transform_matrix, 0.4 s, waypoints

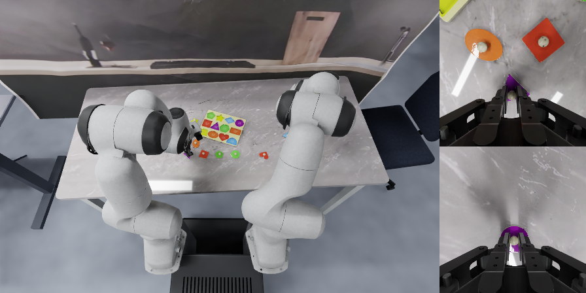R 572 -501 25, 0 -1 -100, -96 29 0, 12. L 395 145 24, 0 0 -100, -87 -49 0, 12. Camera -198 -43 1121, 49 2 -87, -1 -100 -2
right matrix: -0.286 -0.958 -0.003 0.572 -0.958 0.286 -0.006 -0.501 0.006 0.002 -1.000 0.025; gripper: 0.012
left matrix: 0.495 -0.869 0.001 0.395 -0.869 -0.495 -0.001 0.145 0.001 0.000 -1.000 0.024; gripper: 0.012

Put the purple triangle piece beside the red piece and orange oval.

right gripper: 0.000
left matrix: 0.495 -0.869 0.001 0.395 -0.869 -0.495 0.000 0.147 0.000 -0.001 -1.000 0.024; gripper: 0.003
